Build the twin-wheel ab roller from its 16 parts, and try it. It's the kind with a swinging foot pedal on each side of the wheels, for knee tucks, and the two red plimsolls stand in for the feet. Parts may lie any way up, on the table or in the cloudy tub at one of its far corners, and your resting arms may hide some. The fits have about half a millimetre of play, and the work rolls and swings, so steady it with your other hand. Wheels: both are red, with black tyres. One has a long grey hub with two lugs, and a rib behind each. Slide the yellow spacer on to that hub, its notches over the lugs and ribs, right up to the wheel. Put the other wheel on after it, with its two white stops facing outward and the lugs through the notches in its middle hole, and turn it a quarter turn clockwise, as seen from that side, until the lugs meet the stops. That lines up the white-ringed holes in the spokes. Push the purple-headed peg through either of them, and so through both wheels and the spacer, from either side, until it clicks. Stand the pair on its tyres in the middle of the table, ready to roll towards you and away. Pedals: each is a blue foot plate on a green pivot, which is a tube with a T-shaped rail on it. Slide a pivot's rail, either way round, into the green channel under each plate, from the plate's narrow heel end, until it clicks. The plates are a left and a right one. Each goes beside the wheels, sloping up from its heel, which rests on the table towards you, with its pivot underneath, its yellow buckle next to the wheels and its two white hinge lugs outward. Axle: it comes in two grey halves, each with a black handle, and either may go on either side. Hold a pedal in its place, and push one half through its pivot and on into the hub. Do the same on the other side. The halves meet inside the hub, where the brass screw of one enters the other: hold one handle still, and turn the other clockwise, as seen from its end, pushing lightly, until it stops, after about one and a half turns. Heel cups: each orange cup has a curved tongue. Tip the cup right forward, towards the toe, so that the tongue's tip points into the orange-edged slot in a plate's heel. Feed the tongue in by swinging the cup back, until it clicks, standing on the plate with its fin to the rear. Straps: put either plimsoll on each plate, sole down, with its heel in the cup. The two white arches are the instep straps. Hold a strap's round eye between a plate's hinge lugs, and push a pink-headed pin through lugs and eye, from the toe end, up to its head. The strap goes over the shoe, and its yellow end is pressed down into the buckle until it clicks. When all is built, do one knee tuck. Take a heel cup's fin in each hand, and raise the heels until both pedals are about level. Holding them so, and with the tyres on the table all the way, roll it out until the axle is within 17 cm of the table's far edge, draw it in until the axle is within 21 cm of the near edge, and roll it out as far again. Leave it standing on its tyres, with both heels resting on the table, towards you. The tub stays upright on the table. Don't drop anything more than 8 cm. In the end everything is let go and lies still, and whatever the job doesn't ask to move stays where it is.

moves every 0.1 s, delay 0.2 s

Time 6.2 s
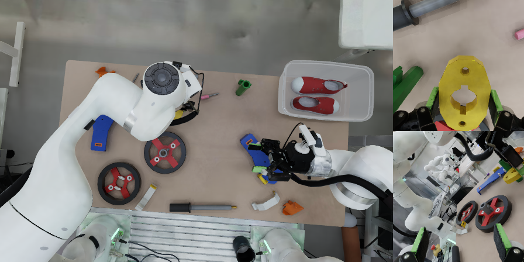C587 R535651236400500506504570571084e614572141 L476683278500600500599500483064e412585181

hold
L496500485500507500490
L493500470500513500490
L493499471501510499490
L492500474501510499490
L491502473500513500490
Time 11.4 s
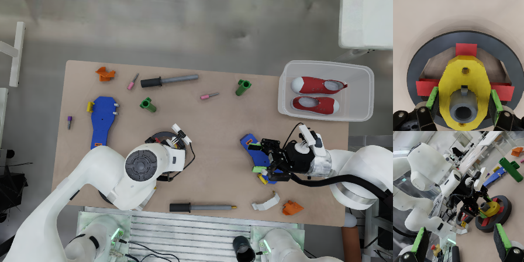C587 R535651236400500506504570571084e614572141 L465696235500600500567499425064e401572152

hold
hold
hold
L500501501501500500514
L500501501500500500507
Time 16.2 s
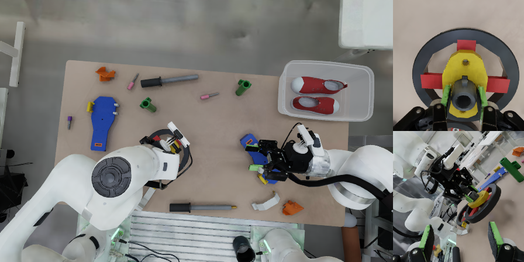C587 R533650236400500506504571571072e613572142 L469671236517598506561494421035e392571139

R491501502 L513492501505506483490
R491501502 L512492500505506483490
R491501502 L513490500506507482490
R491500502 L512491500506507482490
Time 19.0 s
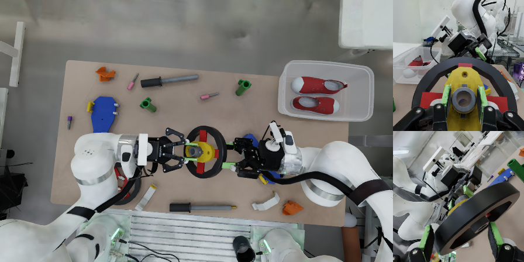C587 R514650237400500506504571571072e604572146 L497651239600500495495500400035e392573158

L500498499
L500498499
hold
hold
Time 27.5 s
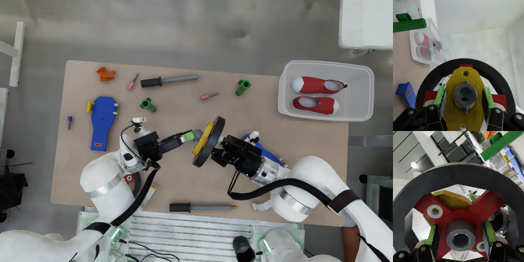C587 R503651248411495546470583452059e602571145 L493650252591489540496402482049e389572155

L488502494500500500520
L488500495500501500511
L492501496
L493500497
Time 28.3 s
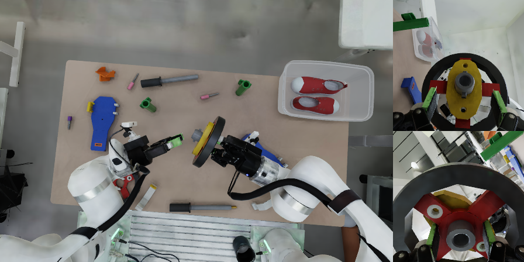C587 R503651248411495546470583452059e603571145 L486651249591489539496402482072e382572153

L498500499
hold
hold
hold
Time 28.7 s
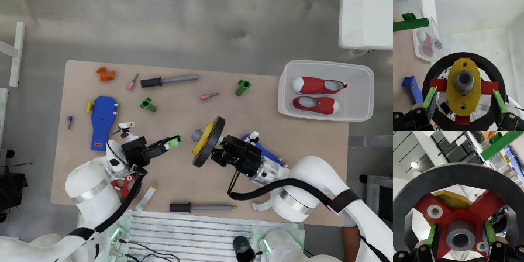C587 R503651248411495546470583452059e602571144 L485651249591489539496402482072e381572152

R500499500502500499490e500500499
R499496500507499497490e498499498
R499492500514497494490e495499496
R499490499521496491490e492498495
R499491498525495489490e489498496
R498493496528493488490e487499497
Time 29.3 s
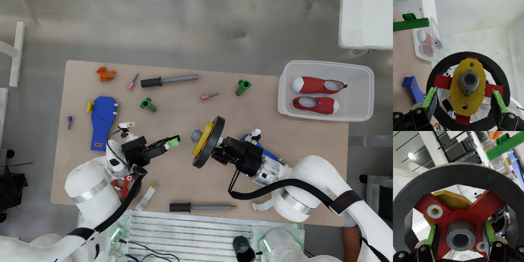C587 R503648248409493542479593469059e601571143 L485651249591490539497402482072e381572152

R498496495530492487490e486499499
R499500493531492487490e485500501
R498504490531491488490e486500502
R499506490530491489490e488501505
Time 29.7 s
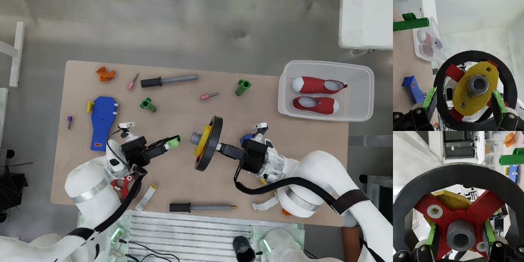C587 R502645245404494529498599514059e597571143 L485651249591490539497402482072e381572152

R500509490528491491490e489501507
R501510489525491492490e491501507
R502510490521491494490e492502508
R502508492517493496490e494502508
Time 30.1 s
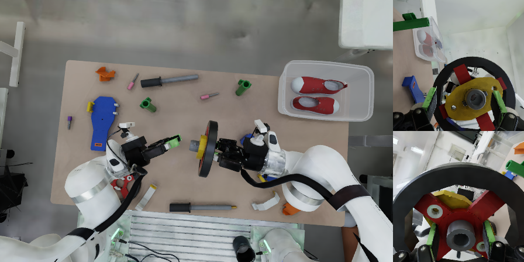C587 R502648240401498514506583555059e593571144 L485651249591490539497402482072e381572152

R501506493512495498490e496501506
R501505496507497499490e498501504
R501502498e498501503
hold
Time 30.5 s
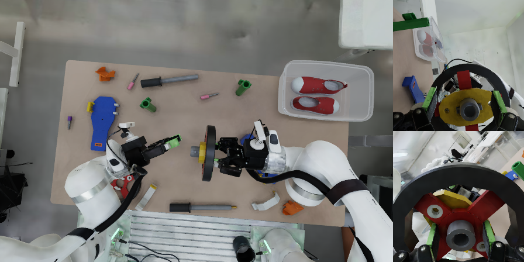C587 R503650238400500507505570571059e592571146 L485651249591490539497402482072e381572152

hold
hold
hold
L501499498e499500499
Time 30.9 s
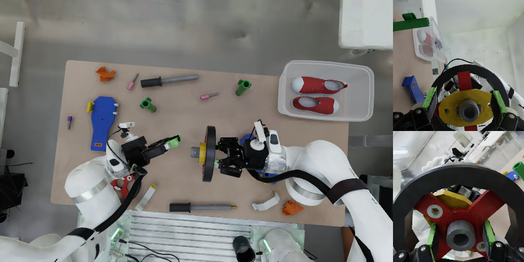C587 R503650238400500506504570571059e591571146 L485651249591490539497402482072e380572152

L502496492500503500500e497500496
L504491483500506500500e494500492
L504487476501509500500e491500486
L505484469502512501500e489500482
L505484463503514502500e489500478
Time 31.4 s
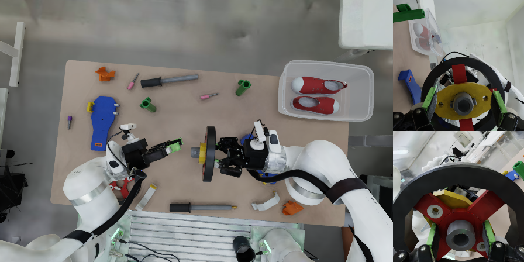C587 R503651238400500506504570571059e591571146 L487648243594489531495402481072e378572148

L502485458503516504500e490501472
L499490453504517507500e491502466
L496496452505517511500e494503460
L493504452506516515500e498505456
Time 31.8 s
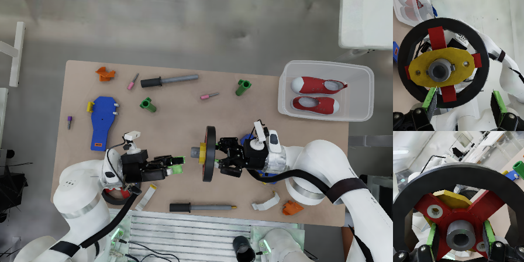C587 R503651238400500506504570571059e591571146 L489641225600495508497403477072e374573137

L488514454506514519500e504507452
L482525459506512523500e510509450
L476536466507510527500e517511449
L469544475507507530500e523514451
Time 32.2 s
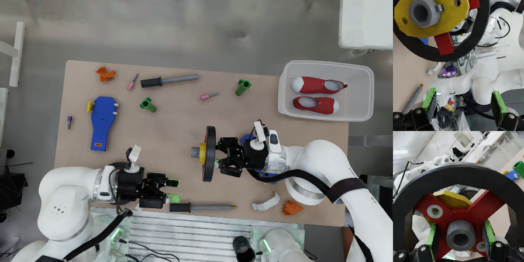C587 R503651238400500506504570571059e591571146 L485647206597522487517407467072e375576120

L460550483506503533500e529516453
L452553490505500535500e534519455
L445552498505497536500e539521460
L439549503504495535500e542521468
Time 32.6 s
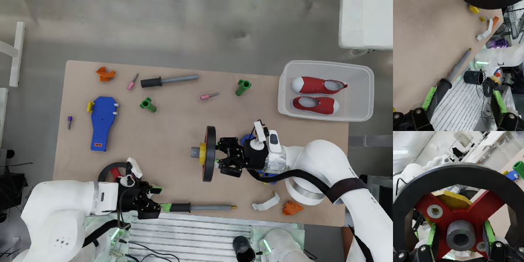C587 R503651238400500506504570571059e591571146 L469667199574566486555429457072e386582101

L436543506503493534500e541522473
L435535506503492532500e540522478
L439527506503491529500e537521483
L444520503502491525500e532519488
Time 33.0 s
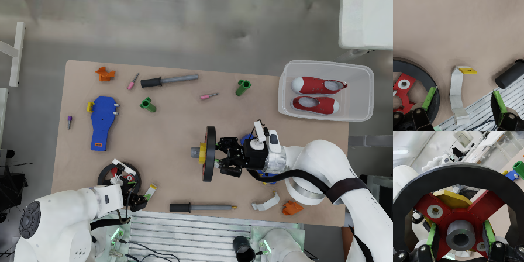C587 R503651238400500506504570571059e591571146 L441685202533594496586469461072e401591089

L453515502501493520500e527515493
L466509501500495514500e521510498
L480506499499497508500e513505500
L493503498499499503500e505502500
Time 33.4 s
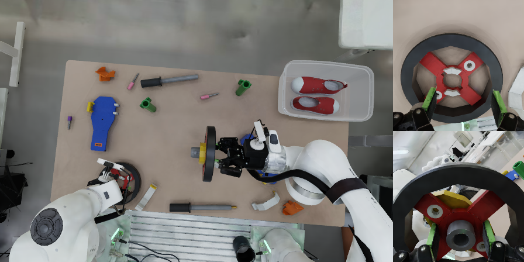C587 R503651238400500506504570571059e591571146 L421691203503600501595497470072e412597085

L499502497
L500502498
L500502498
L499503497
L499503497
L500502499
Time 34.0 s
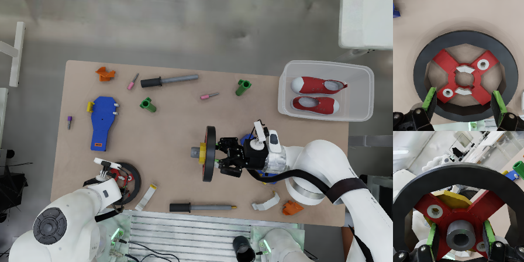C587 R503651238400500506504570571059e591571146 L420691203501600501596500471072e414598085

hold
hold
hold
hold
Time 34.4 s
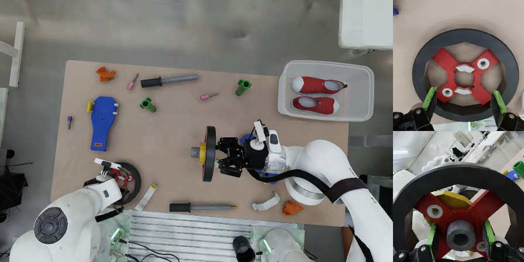C587 R503651238400500506504570571059e591571146 L420692203501600501596499471072e414597086

L500510499
L500520499
L499523501
L500519501
L501515501
L501515500e507497507
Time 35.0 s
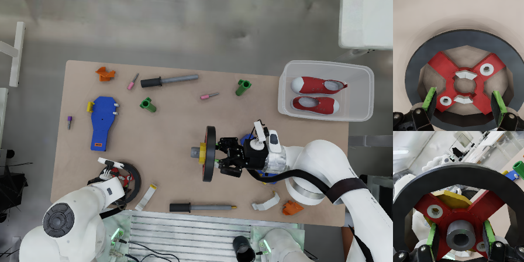C587 R503651238400500506504570571059e591571146 L419699202501600500596499471072e415595088

L500509500500499500460e507500503
L499502501500499501460
L500498501500500500460
L500499500500500500460
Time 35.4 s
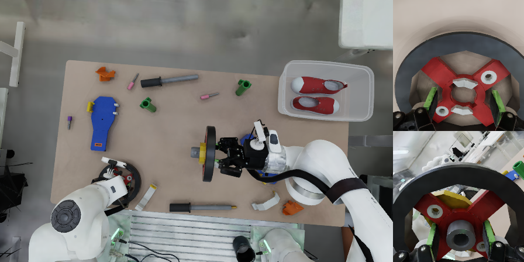C587 R503651238400500506504570571059e591571146 L420703203501600500596499472059e416594091

L499499500501500500460
L499499500501500500460
hold
hold
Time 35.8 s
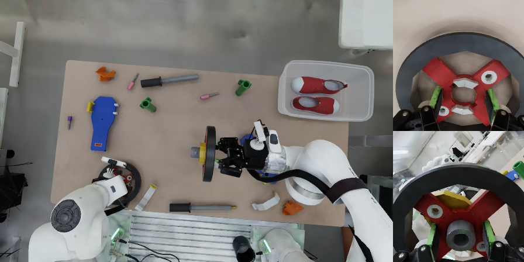C587 R503651238400500506504570571059e591571146 L420703202500600500596500472058e416594091

hold
hold
L500487500
L500474500
L500457499
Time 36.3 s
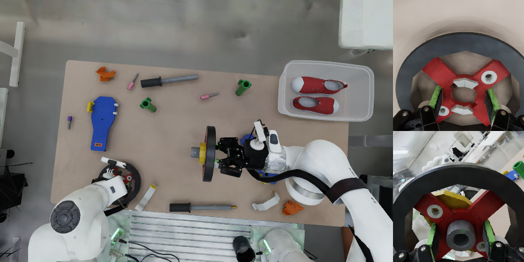C587 R503651238400500506504570571059e591571146 L419702203501600501596499472058e416596088

L500450499
L499468499
L499492499
L498506500
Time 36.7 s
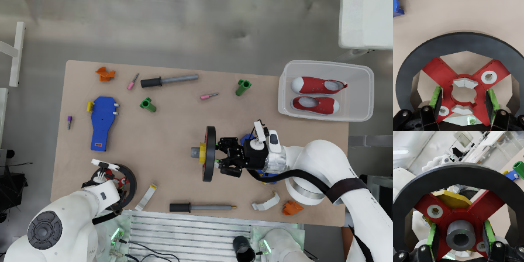C587 R503651238400500506504570571059e591571146 L420684202501600501596499472058e416601083

L500502502
L502499501
hold
hold
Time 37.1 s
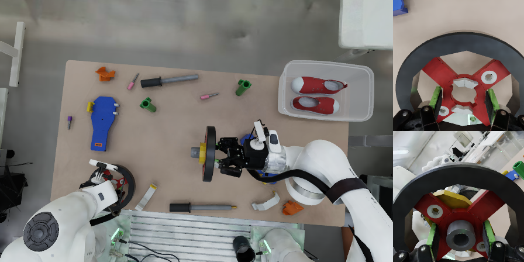C587 R503651238400500506504570571059e591571146 L419686202501600501596500472058e416600084

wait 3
L511495505496497494490
L521490510492493488490
L525486515489492485490
L524486515490492486490
L526487511491493487490
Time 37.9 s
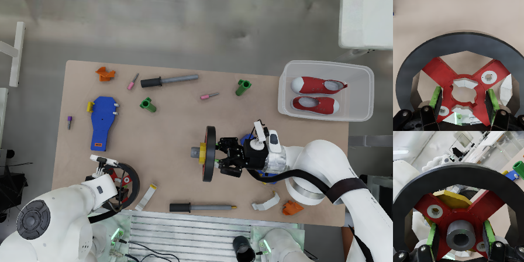C587 R503651238400500506504570571059e591571146 L427682206516598492597483481058e417593092

L526486510491493487490
L525486511491492486490
L524487513491492486490
L525487511491492486490
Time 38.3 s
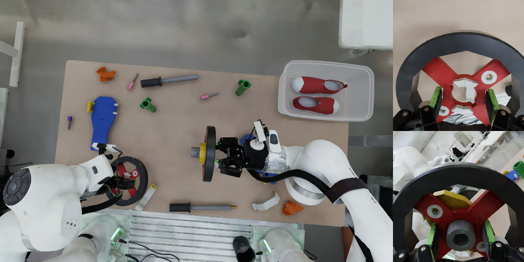C587 R503651238400500506504570571059e591571146 L438677211537591482592462496058e415583107

L526487511490493486490
L525486512490493486490
L525486512490492486490
L525486512491492486490
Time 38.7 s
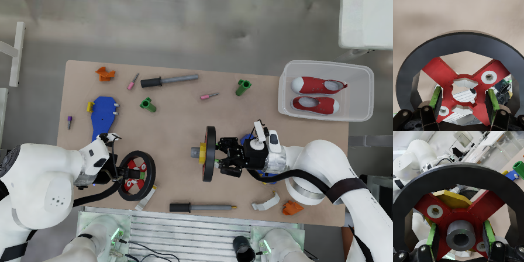C587 R503651238400500506504570571059e591571146 L448672217557578476582444512058e411577120

L525486511491492486490
L525487512491492486490
L525487512491493486490
L525486511491493486490
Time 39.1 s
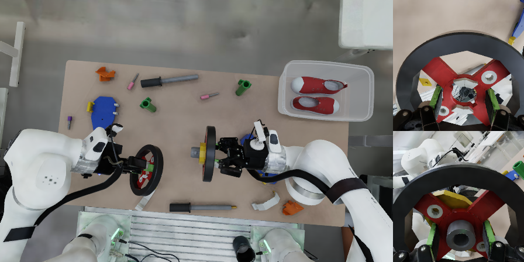C587 R503651238400500506504570571059e591571146 L459666223576561475566431530058e406573131

L526485511490492486490
L525486511490492486490
L526487511491493486490
L526487512491492486490
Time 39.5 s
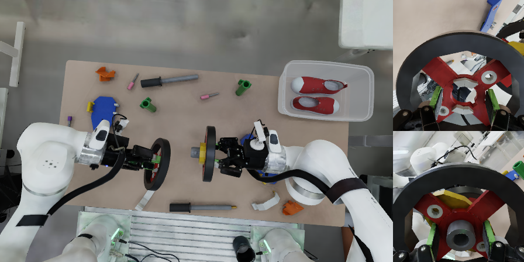C587 R503651238400500506504570571059e591571146 L469660228589540478546424547058e403572140

L526486512491492486490
L523488510492493488490
L519490508493494490490
L516491507494495492490
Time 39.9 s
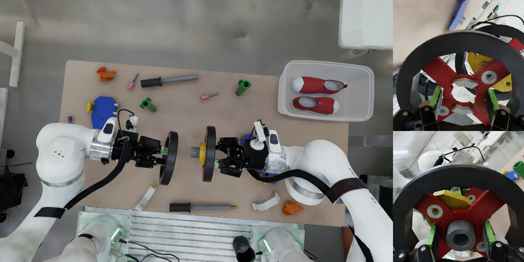C587 R503651238400500506504570571059e591571146 L479655234597519485524424560058e400572147

L510495503497498495490
L508497502497499496490
L507496504497498496490
L509495503497498495490
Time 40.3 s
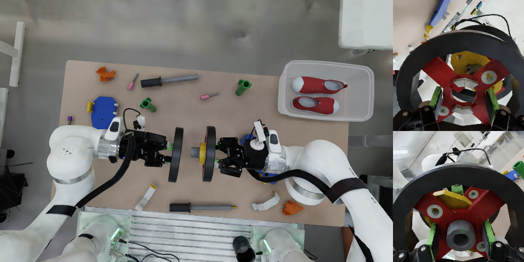C587 R503651238400500506504570571059e591571146 L484653236599509489514426566058e399572151

L508496501498498496490
L507497501498498496490
L506497501498498497490
L507497501497498497490
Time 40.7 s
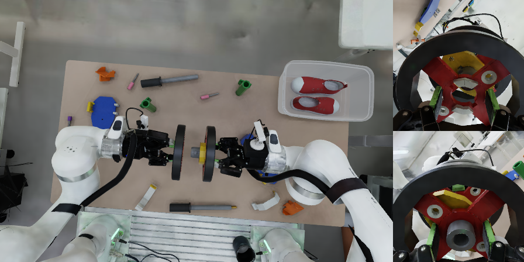C587 R503651238400500506504570571059e591571146 L486651238600503493507427568058e399572153

L506497501498499497490
L503500499
hold
hold
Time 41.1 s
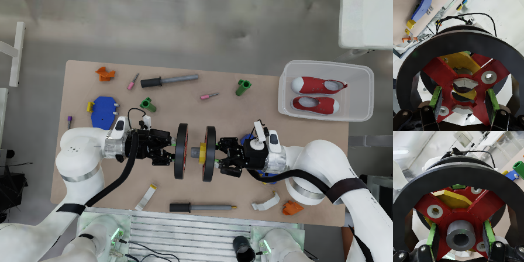C587 R503651238400500506504570571059e591571146 L488650239600499495503429570058e399573154

L501499498
L501499498
hold
hold
hold
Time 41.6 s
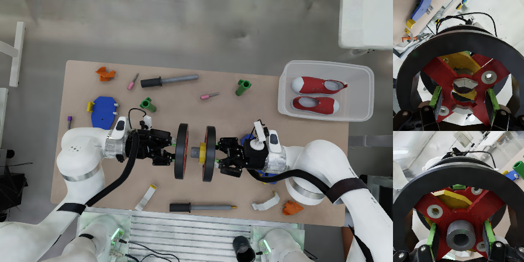C587 R503651238400500506504570571059e591571146 L489650238600499494503429570058e399573155

hold
L502500499
L505500499
L506500500
L507501501
L507501501
L507501501
L507501501
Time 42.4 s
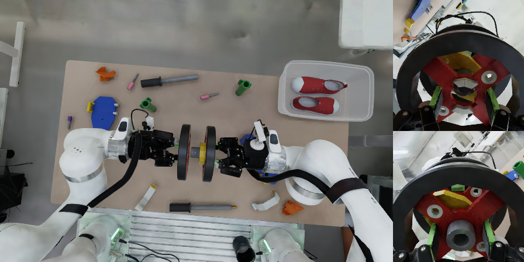C587 R503651238400500506504570571059e591571146 L491650238600499494503429570058e399573154

L507501501
L506501501
L507501501
L508501501
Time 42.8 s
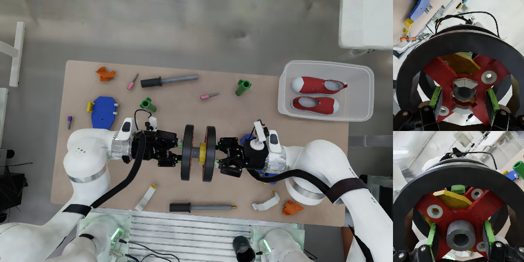C587 R503651238400500506504570571059e591571146 L493650238600499494503429570058e399573155

L508501500
L507500500
L507500500
L507500500
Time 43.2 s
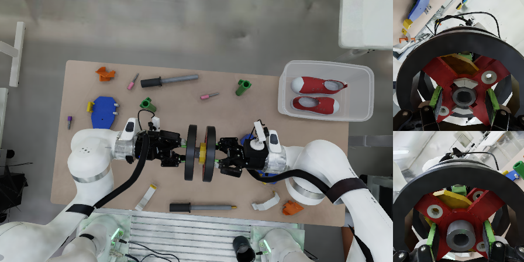C587 R503651238400500506504570571059e591571146 L496650238600499494503429570058e399573156

L508500500
L508500500
L508500500
L505500500
